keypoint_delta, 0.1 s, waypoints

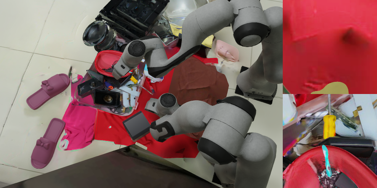R -74 1202 541, -20 97 17, -66 0 -76, 24. L 114 1353 317, 0 100 0, -94 0 35, 33. Camera 1376, 0 95 31, 100 0 0

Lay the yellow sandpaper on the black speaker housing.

R499500500504500503498501497 L494428494503500499495500502
